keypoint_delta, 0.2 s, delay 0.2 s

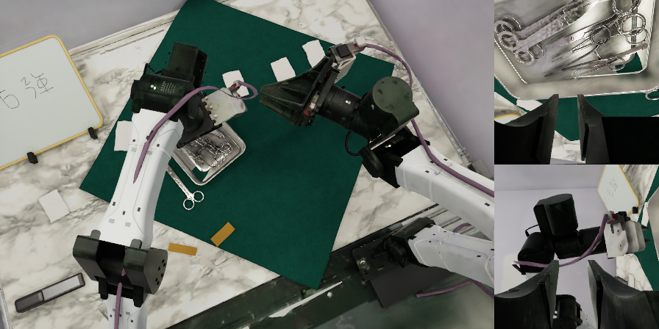R 40 525 249, -87 2 48, 1 100 -1, 34. L -140 686 229, 4 98 17, 45 13 -89, 24. Camera 774, 0 97 22, 100 0 0

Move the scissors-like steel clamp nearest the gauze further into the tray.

R500500500500495500500504500 L491497483522496503486504486
